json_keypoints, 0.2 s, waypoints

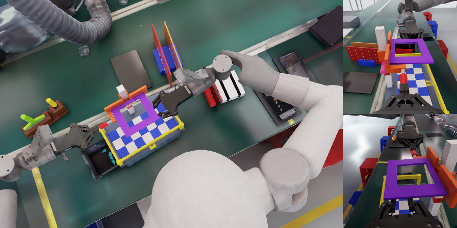R 340 -15 228, -12 98 -18, 99 12 0, 21. L 364 176 241, 11 -96 -26, -99 -11 1, 0. Camera 90 43 1037, 26 -12 -96, -42 -91 0
{"right": {"points": [353.6, -132.0, 249.8, 319.2, -17.2, 227.8, 360.3, -12.4, 227.9]}, "left": {"points": [350.7, 290.8, 272.1, 353.6, 174.6, 240.6, 373.5, 176.8, 240.5]}}

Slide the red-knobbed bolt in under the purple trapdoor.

{"right": {"points": [353.0, -132.1, 255.8, 318.8, -17.3, 233.7, 360.3, -12.5, 233.8]}, "left": {"points": [350.7, 290.7, 272.1, 353.5, 174.5, 240.6, 373.4, 176.8, 240.4]}}
